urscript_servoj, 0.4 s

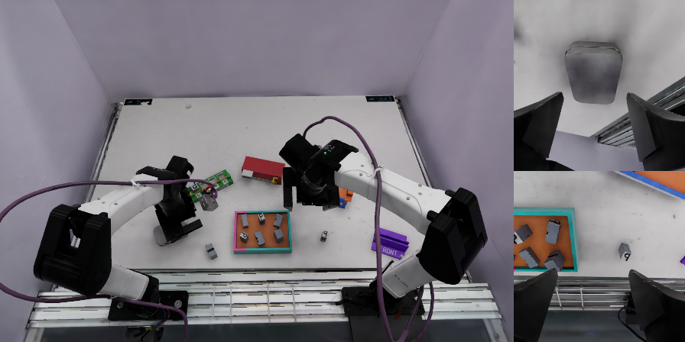R joints 43 86 71 -62 11 42, 219 -119 139, 30 0 -95, -1 -100 0, 84. L joints -18 82 47 -52 -2 46, 207 269 48, 6 2 -100, -90 -43 -6, 79. Camera -172 7 881, 56 1 -83, -2 -100 -2
servoj([0.7422, 1.4981, 1.2426, -1.0825, 0.2007, 0.7253]) # right
rq_move(0) # right
servoj([-0.3154, 1.4364, 0.8168, -0.9067, -0.0351, 0.8065]) # left
rq_move(16) # left

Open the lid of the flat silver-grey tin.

servoj([-0.3140, 1.4716, 0.7724, -0.8328, -0.0421, 0.8256]) # left
rq_move(15) # left
